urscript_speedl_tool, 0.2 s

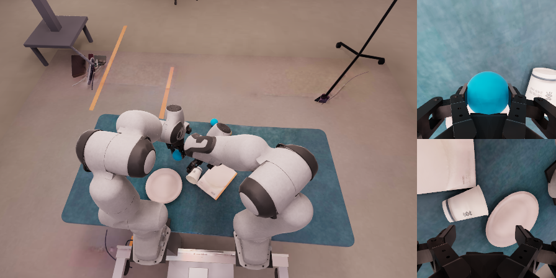R -74 1069 493, -42 89 -14, -59 -39 -71, 84. L -169 1107 591, -4 98 -20, 91 -5 -42, 50. Camera 1205, 0 85 53, 100 0 0

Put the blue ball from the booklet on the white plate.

speedl(in_tool([0.005, -0.019, 0.024, 0.01, 0.40, -1.41]), a=5) # right
rq_move(1) # right
speedl(in_tool([-0.263, -0.060, 0.048, -0.09, -0.26, 0.01]), a=5) # left
rq_move(148) # left
